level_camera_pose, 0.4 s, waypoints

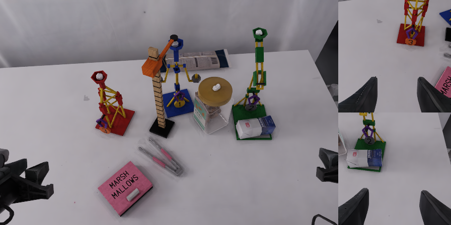R 325 501 243, -6 61 79, 100 -1 8, 54. L -299 493 220, 11 61 78, 99 1 -15, 39. Camera 707, -3 82 58, 100 4 0
R581625311494561579600499508054 L425623305511561578599501485039

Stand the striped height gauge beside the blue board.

done
